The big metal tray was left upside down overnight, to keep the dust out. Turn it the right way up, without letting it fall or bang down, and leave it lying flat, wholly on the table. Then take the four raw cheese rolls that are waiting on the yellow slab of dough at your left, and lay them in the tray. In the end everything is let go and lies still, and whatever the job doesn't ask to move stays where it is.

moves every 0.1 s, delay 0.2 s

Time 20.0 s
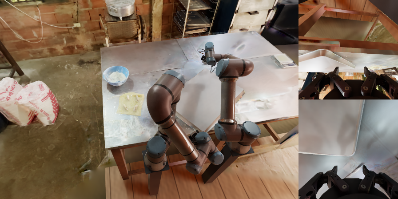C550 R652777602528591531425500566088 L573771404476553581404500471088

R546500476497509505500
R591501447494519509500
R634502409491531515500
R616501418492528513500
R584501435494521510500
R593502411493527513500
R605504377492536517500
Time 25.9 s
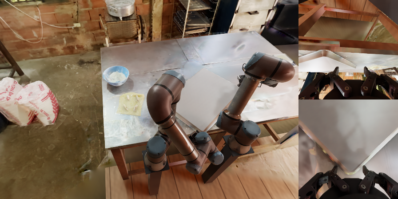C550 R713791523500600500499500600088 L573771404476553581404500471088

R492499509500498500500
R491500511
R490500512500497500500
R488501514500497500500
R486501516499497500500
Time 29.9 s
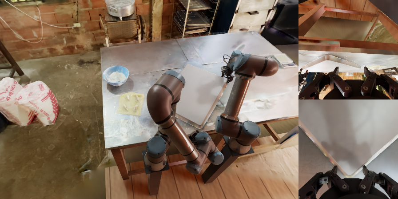C550 R684788555500600500476500597088 L573771404476553581404500471088

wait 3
R500495501
R502489501
R503483502
R504478504
R505476504
R505475504
R505476504
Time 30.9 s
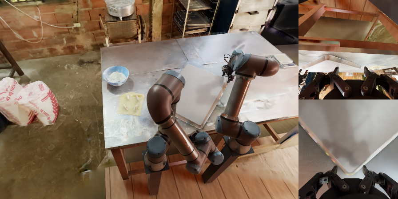C550 R685785555500600500476500597088 L573771404476553581404500471088

R504481504
R503487503
R502492502
R501496502
R501497502
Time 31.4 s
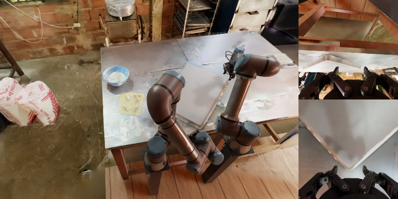C550 R686779555500600500476500597088 L573771404476553581404500471088

R501498502
R501499501
R500499501
hold
hold
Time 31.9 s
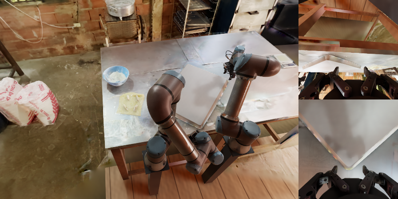C550 R687778556501600500476500597088 L573771404476553581404500471088

R493500514502495498500
R473501548506482492500
R440501593511465484500
R444503586510468485500
R409501613514457479500
R426502586511467484500
R395500599514460480500
R416501573510470485500
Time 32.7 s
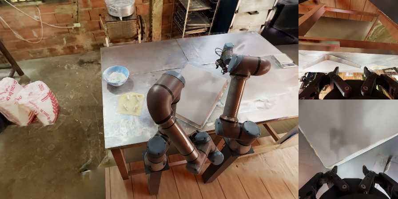C550 R672778579512599512449496586088 L573771404476553581404500471088

R398500575512467483500
R406501561510472485500
R427501544508479489500
R451502527505487493500
R472503514503493496500
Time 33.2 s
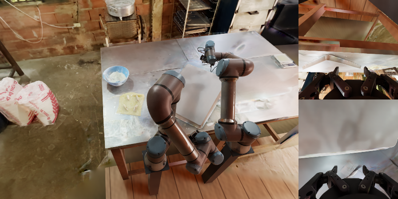C550 R645777603522593530422498563088 L573771404476553581404500471088

R486503506501497498500
R493503502
R497503501
R499503500
R500503499
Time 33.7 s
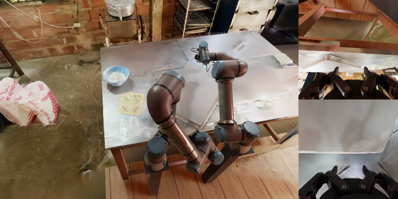C550 R636777608523591535417500556088 L573771404476553581404500471088

R501502499
hold
hold
hold
R501506498 L499505500502500500471
R501512498 L499510500504500501471
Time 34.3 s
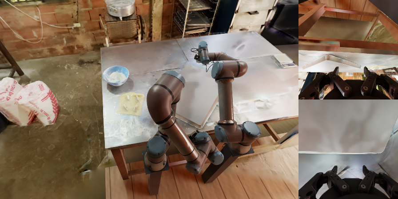C550 R635777608524591535417500556088 L573771404476553581404500471088

R501517497 L499515500506500501471
R500521497 L499518501507500502490
R500523497 L500519501507500502486
R500524497 L500520501508500502500
R500524497 L500520501508500502500
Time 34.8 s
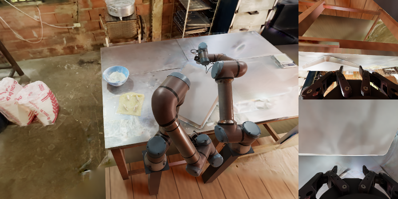C550 R635781607524591535417500556088 L573774404475549583404500471059

R500524497 L500520501508500502500
R496518494 L499521501508500503490
R491512491 L499522501509500503490
R490507490 L500519500508500502490
R488503490 L500517500507500502490
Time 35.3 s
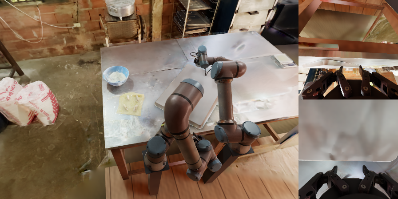C550 R635788606524591535417500556088 L573780404474542587404500471059

R489499490 L500514500506500501495
R487496490501499500500 L500514500505500501474
R484496489501498500500 L501514500505500502474
R481497488 L501515500506500502474
R479497487500497500500 L501515500506500502478
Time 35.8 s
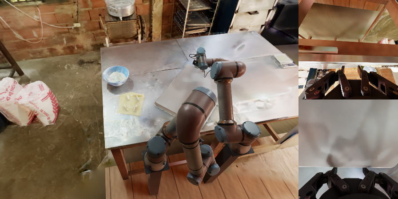C550 R632790603524591535417500556088 L573786404473535590404500471047

R478497487500497500500 L501516500506500502492
R478497487500496500500 L500516500506500502500
R478497486500496500500 L500516500506500502500
R479497487501496500500 L500515500506500501500
R479497487501496500500 L500515500506500501478
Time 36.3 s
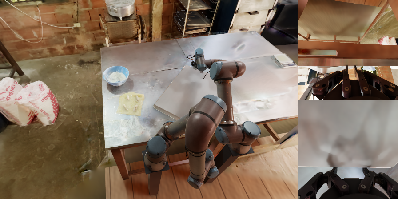C550 R627790599523591535415501553088 L573790404472529592404500471023

R479497487501497500500 L500515500506501501478
R479497486500497500500 L501515500506501502478
R478497486500497500500 L501515500506501502490
R478497486500497500500 L501515500506500502493
R478497486500496500500 L500516500506500502500
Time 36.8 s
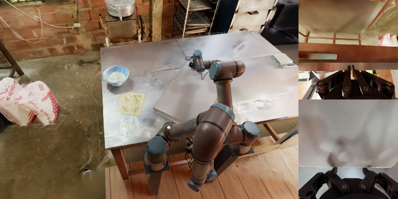C550 R621790595522591536414501550088 L573795404472522593404500471004

R478497485500496500500 L500516500506500502500
R480497486501497501500 L500515500506500501500
R480497486501497501500 L500511500504500501500
R480497486501497501500 L500507500
R479497485500497500500 L500504500
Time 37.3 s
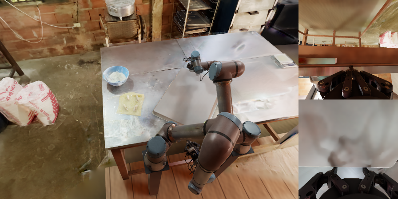C550 R615790590520591537412501548088 L573799404471516595404500471000

R479497485500496500500 L501502500
R479497484500496500500
R479497484500496500500
R479497484500496500500
R480497485501497500500
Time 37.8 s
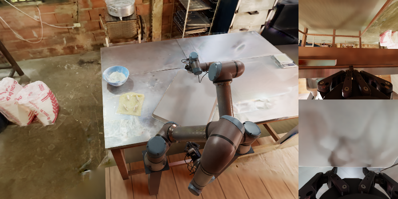C550 R609790586519591537411500545088 L573801404471514595404500471000

R481497485501497500500
R481497485501497500500
R481497484500497500500
R481497484500497500500
R480497484500496500500
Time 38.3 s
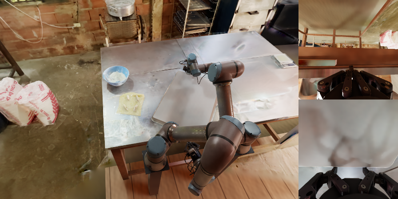C550 R604789581518591538409500542088 L573801404472514595404500471001

R480497484500496500500
R480497483500496501500
R481497484501497501500
R485491488 L500496500
R490486492 L500491500
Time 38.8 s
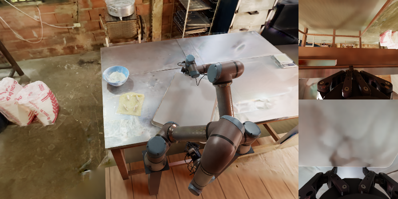C550 R599789576517591538408501539088 L573801404471514595404500471000

R494480496 L500487501
R496476498 L500484501
R498474500 L500483501
R498472500 L500482501
R498471501 L500482501
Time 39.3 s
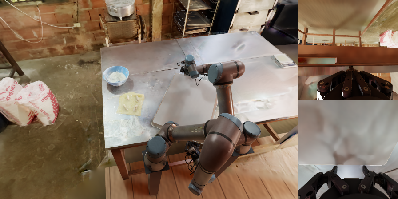C550 R596786574516591539407500537088 L573798404471514595404500471001

R498470502 L500482501
R498476502 L500485501
R501476500 L500485501
R504477499 L500485501
R506476498 L500484501
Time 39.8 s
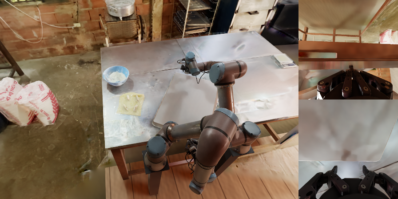C550 R596779573516591539407500537088 L573793404471514595404500471001

R509475498 L500483501
R510476497 L500482502
R510475496 L501481502
R510475496 L501481502
R511475496 L501481501
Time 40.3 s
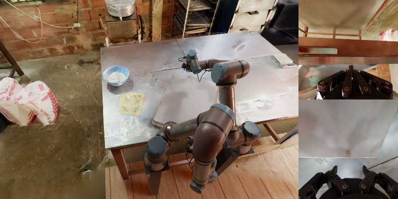C550 R598773573516591539407500537088 L573788404471514595404500471001

R508480497 L500485501
R509480497 L500485501
R509479497 L500485501
R509478497 L500484501
R510476496 L500483501
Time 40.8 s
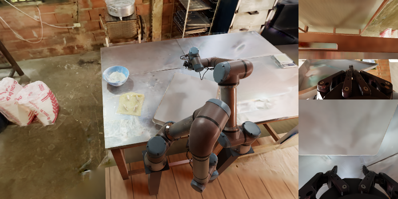C550 R601767572516591539407500537088 L573783405471514595404500471001

R510476496 L500482501
R511475496 L501481501
R511475496 L501481501
R511475496 L501481501
R508480497 L501485501
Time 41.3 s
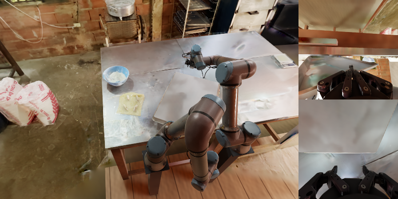C550 R604761570516591539407500537088 L573778405471514595404500471001

R506485498 L501490500
R503490499 L501494500
R501494500 L501497500
R500496500
hold
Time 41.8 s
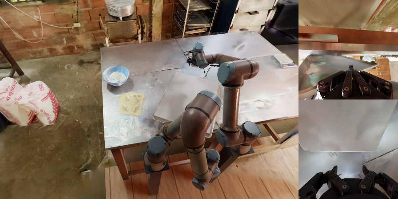C550 R606756570516591539407500537088 L573774405471514595404500471001

hold
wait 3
R503502499499499499500
R512506495496498499500
R527512488492497499500
R545520477487496500500
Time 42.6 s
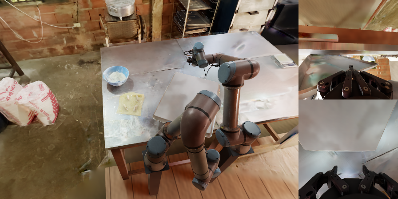C550 R606755569515591539407500537088 L573773405471514595404500471001

R562525465483494501500
R576531451479492503500
R587535436475491506500
R593538421472489510500
R572530434478492509500
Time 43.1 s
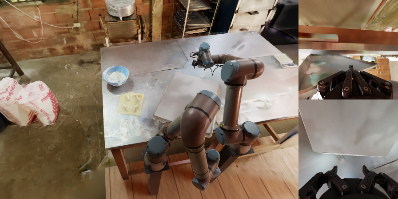C550 R620761562514595527405504532088 L573773405471514595404500471001

R571529423477491512500
R567528410477491517500
R567528393476491523500
R550522411481493520500
R543519402482494525500
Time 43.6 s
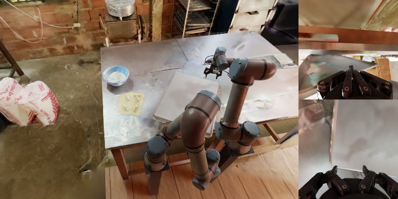C550 R644771539501600503402501521088 L573773405471514595404500471001

R533515395485495529500
R524511385487496535500
R513506380491498541500
R499499383496501544500
R486493392501504546500
